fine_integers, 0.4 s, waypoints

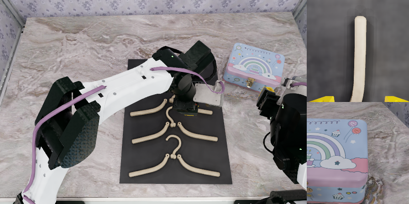R 307 -351 124, 85 -35 -39, -37 -93 2, 53. L 307 -110 71, 5 -37 -93, -97 19 -13, 34. Camera 1 -1 704, 44 2 -90, 0 -100 -2
30691,-35053,12438,24098,-4460,15819,5339,30688,-11024,7070,18247,-22600,4798,3390

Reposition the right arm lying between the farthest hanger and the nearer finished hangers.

30687,-34927,12437,24133,-4313,15862,5345,31601,-13393,5210,17557,-22627,5388,3344
